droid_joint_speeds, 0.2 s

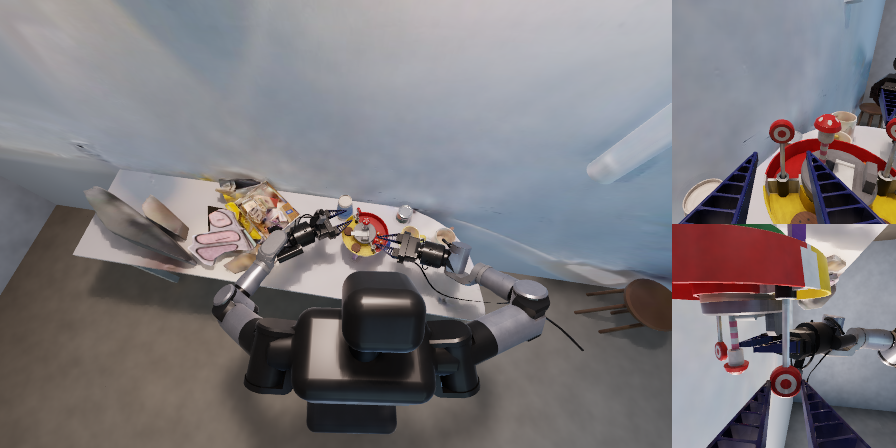R joints -45 -76 71 -99 163 41 -49, 377 -89 252, 31 93 -20, -95 31 -1, 29. L joints -30 45 -33 -88 -36 -31 8, 480 28 254, 46 -89 -2, -89 -46 0, 46. Camera -1 53 1270, 40 2 -92, 2 -100 -1

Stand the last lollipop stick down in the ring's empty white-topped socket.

[-0.09, -0.02, 0.11, -0.01, -0.09, 0.00, -0.07, 1.00, 0.00, 0.00, 0.00, 0.00, 0.00, 0.00, 0.00, 0.54]
